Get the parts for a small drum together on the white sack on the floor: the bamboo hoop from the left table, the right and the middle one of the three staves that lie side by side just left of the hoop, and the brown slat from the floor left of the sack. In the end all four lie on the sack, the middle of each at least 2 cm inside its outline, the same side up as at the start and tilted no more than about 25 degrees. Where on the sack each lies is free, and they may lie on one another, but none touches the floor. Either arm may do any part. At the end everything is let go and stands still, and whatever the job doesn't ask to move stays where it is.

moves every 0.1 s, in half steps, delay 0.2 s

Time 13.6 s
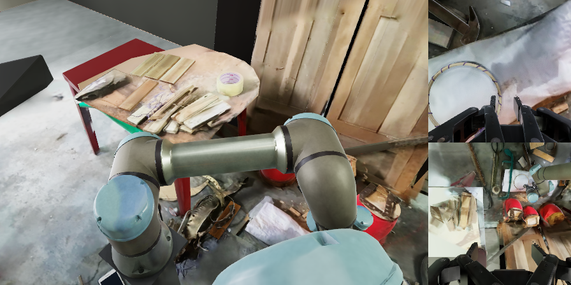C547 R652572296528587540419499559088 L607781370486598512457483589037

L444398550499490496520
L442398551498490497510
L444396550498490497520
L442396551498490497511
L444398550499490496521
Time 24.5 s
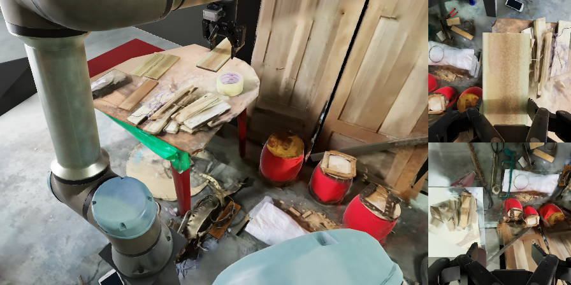C547 R652572296528587540419499559088 L509615458500600500412500548072

hold
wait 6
L511510502500502500490
L541536511
L589578518499504503490
L638626519501506504490
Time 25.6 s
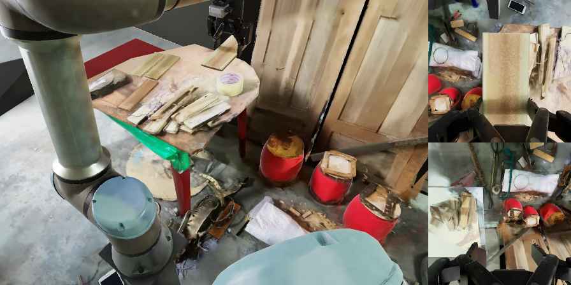C547 R652572296528587540419499559088 L512612453500600500412500548072

L678668511500508507490
L706708492500508507490
L636646488499504506490
L644664466501506504490
L665708440503506505490
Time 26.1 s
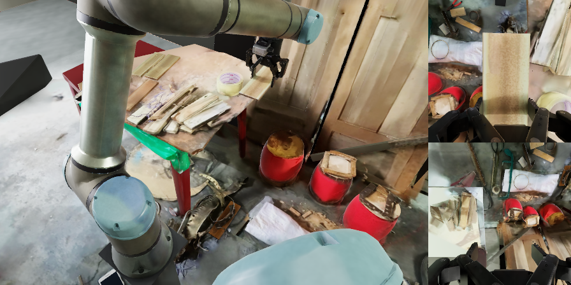C547 R652572296528587540419499559088 L547645455496600500415497552072

L646686441502506506490
L631698419502506506490
L633732387503508505490
L616708396503508505490
L588706383503508505490
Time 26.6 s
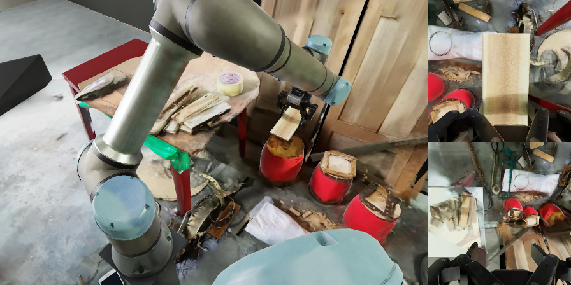C547 R652572296528587540419499559088 L578686442493600502417493556072

L573730357504508507490
L562704369503506505490
L535688373505506504490
L517698361505506504490
L510676375505506504490
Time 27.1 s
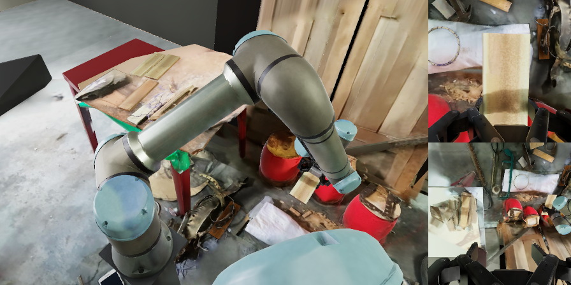C547 R652572296528587540419499559088 L597734414489599505421488560072

L491652393504506502490
L479646396506506501490
L462676371505508504490
L463626409504504502490
L473578446
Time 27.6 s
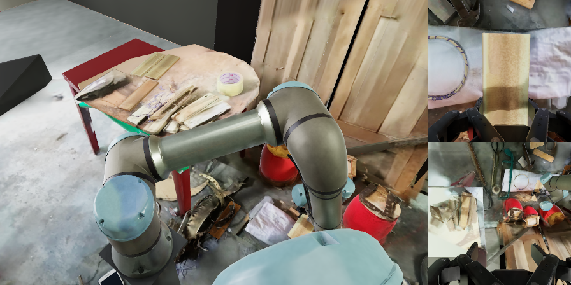C547 R652572296528587540419499559088 L597774385487599510425484564072

L489534476
L497510492
hold
hold
hold
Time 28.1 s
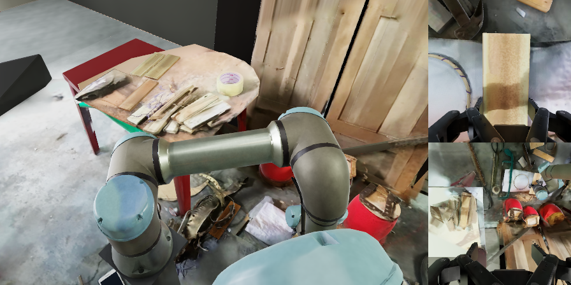C547 R652572296528587540419499559088 L593787376487599511426483565072

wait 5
L498508501
L497514502
L497518502
L499514503
L499508503500500500514
L499504503500500500510
L499500503500500500510
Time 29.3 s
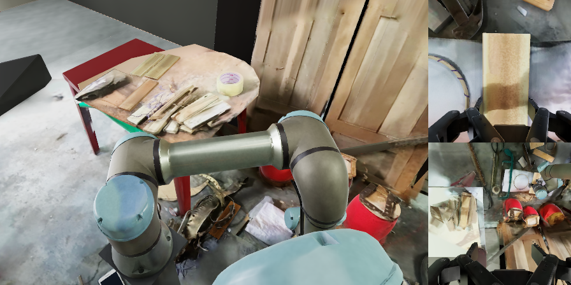C547 R652572296528587540419499559088 L592790375487599511426483565072

L499500503500500500505
hold
hold
hold
hold
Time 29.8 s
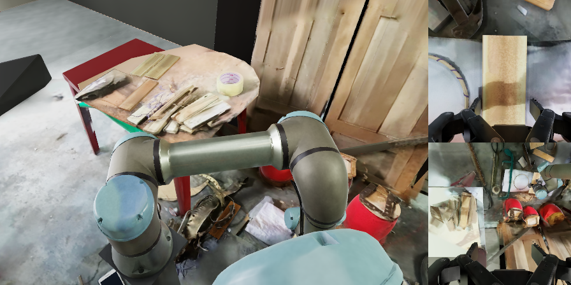C547 R652572296528587540419499559088 L592791376487599511426483565082

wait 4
L502470499
L503438498
L489404512
L472394526499498498500
L454390543
L452394547498498497500
L449396549498498497500
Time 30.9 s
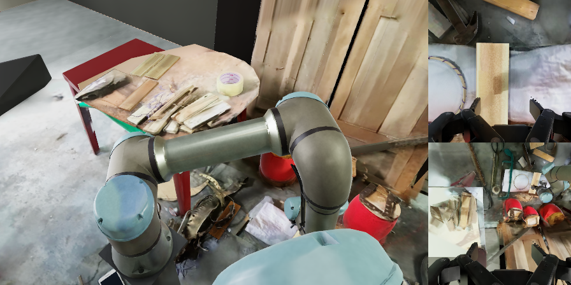C547 R652572296528587540419499559088 L589774379487599511425483564082

L449396549497496495500
L449394549498496497505
L449394549498496497505
L447394547498498497506
L447396547
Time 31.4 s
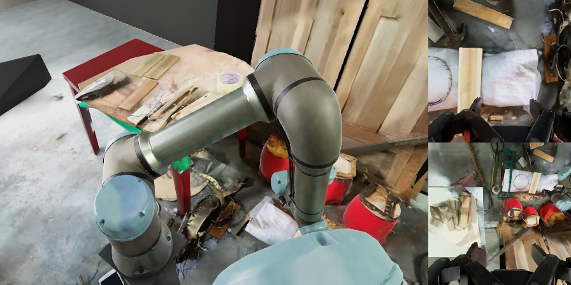C547 R652572296528587540419499559088 L578753389489599509424486563082

L447396547498498497500
L449396549498496497500
L449396549498496497500
L447396547498496497500
L446396548
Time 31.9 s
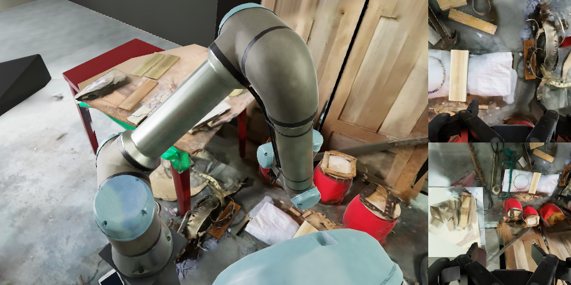C547 R652572296528587540419499559088 L565727401491599507422488561088

L446396548498498497500
L447396547498498497500
L447396547
L447396547498496497500
L446396548
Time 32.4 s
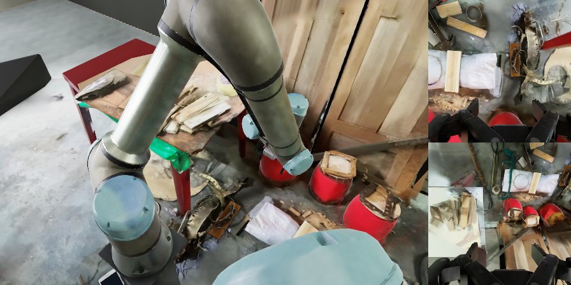C547 R652572296528587540419499559088 L552703413493600506420491560088

L446396548498496497500
L449394549
L450394551498496497500
L449394549498498497500
L449396549497496495500
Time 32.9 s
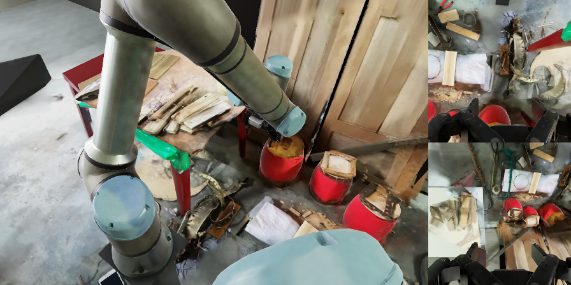C547 R652572296528587540419499559088 L540679424494600504419493558088

L449394549
L449396549499496496500
L449394549499498496500
L449396549498496497500
L449394549
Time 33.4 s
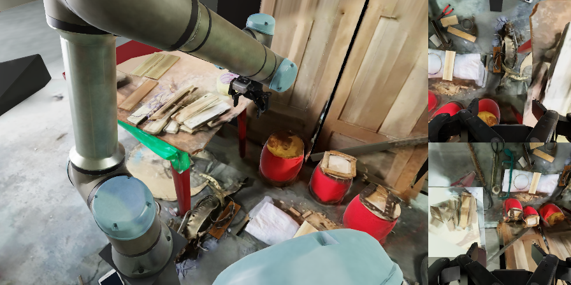C547 R652572296528587540419499559088 L527656435497600502417496556088

L449396549498496497500
L449394549
L450400548498498497500
L452404544498498497500
L470442527
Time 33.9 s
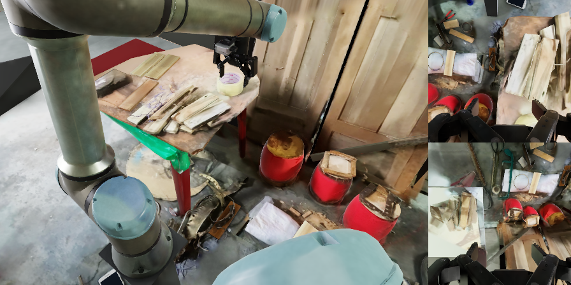C547 R652572296528587540419499559088 L516634446499600501416498554088

L488474511
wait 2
L499502513
L489510548500498500500
L471524604500496500500
L447544654500494500500
